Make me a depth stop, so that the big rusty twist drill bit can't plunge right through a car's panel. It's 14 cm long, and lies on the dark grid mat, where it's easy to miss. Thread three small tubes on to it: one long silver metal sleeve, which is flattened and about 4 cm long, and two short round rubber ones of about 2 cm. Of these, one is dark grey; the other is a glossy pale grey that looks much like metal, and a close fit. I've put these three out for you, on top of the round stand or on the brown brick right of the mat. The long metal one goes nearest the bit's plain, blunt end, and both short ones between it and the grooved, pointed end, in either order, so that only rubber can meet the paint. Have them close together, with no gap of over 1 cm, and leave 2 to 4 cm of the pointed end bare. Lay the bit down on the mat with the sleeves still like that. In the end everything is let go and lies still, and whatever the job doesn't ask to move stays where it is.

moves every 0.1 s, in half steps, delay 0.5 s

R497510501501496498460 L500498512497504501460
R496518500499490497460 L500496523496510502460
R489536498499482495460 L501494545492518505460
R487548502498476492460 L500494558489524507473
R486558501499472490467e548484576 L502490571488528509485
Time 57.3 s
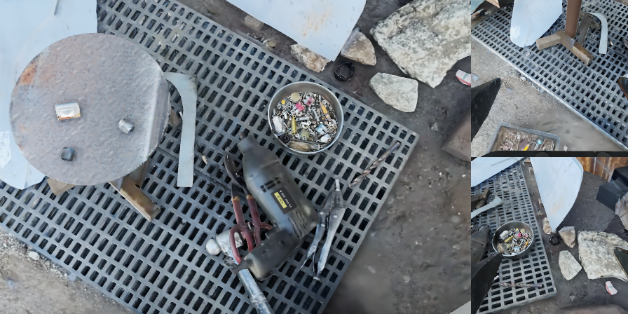C574 R603755352441555559570497572102e680709224 L435756252489560579599501513101e515710140

R485560502499472490479e545484581 L501490573488528509494
R491546499498480492493 L501494549492520505500e420468517
R491546499498480492500 L500494551492520505500e417460522
R487552499498474492500 L500500558487524506500
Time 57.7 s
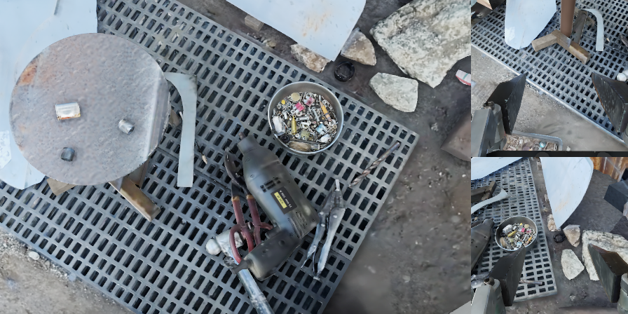C574 R601761352437558552561495579049e684708231 L435755259495564577600505502052e505708141

R490542501499480495500 L501494549491520506500
R491544504500480493500 L499494548491518506500
R486554501499474490500 L499496560487524506500
R489542503500480493500 L497490552491520506500
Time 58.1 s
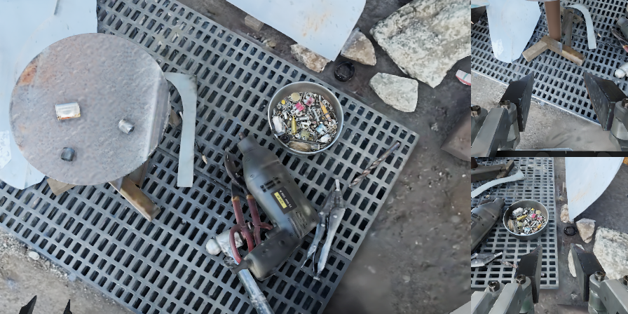C574 R598770352433562540546492588029e691706244 L435754271505569572598509485046e486702146

R490544501500480493500 L494494548491518506500
R487554499498474492500 L500498558487524506500e414400572
R492542502498480492500 L495492551490520508500e429408564
R491544504500480493500 L492498544489518507500
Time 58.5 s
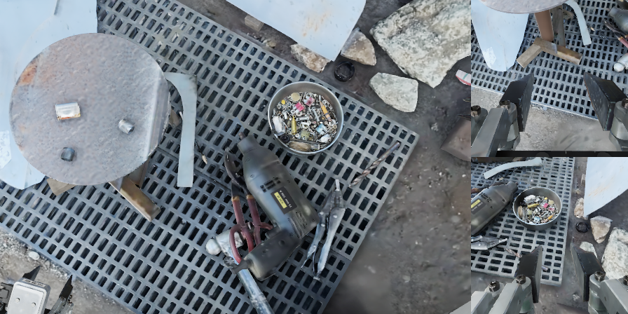C574 R595780352430566528529490595029e694706256 L435752283512575565594512468046e470693154

R484552500500474493500 L497502555487524506500
R489542503500482493500 L492498544489520510500
R491542504500482493500 L491504539488518509500
R487550499499474490500 L497504552485522505500
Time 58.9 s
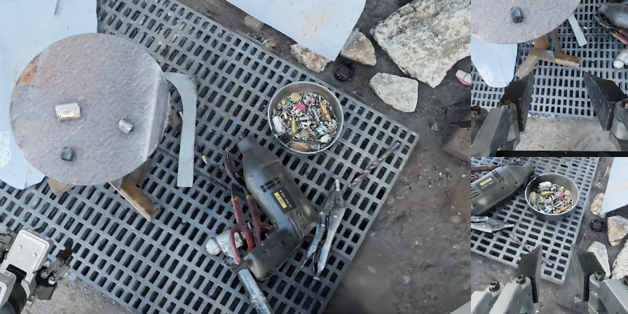C574 R593789352430570516513490599029e694707271 L435750295518579558587514453046e452674169

R491542504498480492500 L493496550489520507500
R487538506500480493500 L490500548490518508500
R486548503500476493500 L494502557489520507500
R485540505499480495500 L494496560491520506500
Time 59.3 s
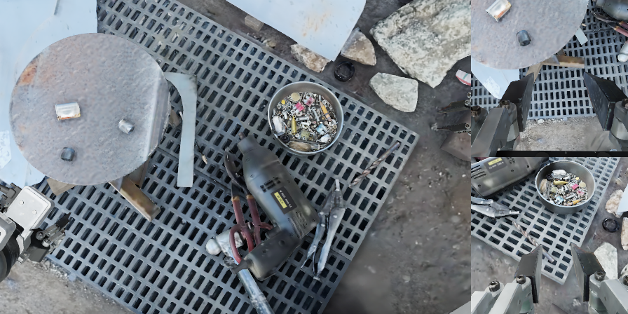C574 R590797352432573507499490599029e693708281 L435749304522583550580514441046e444657185

R487544506500478493500 L493502559491520506500
R484554504501474491500 L491510562488524509500
R486540503500482493500 L494504552491518506500
R485542505500480493500 L491510550491518506500
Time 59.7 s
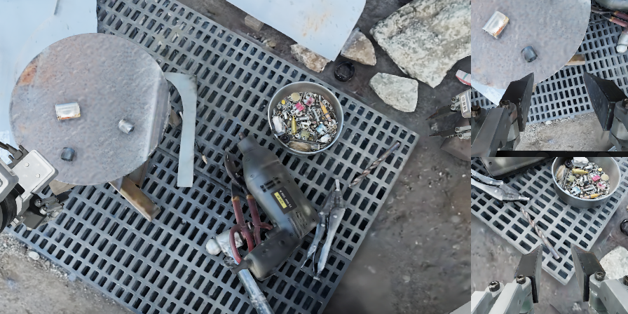C574 R588806351436577495481491598029e688713290 L435748316525588540568513428046e442645206

R485554505499472490500 L491522553488526509500
R477562503498470492500 L497526566487530511500
R481556508498472492500 L490528555488524509500
R490540505500480493500 L488524535491516506500
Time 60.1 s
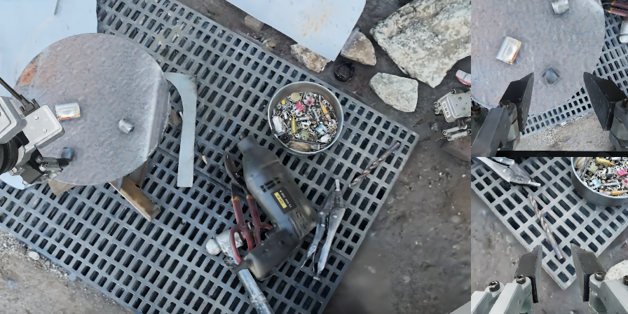C574 R585815351442580485466493594029e679720298 L435748327526592530556511418046e443642228

R491530506501486494500 L491522527494514506500
R493526503499488495500 L492520521494512506500
R490524501498488496500 L497520521495510504500
R493520503499490497500 L497516517496508502500
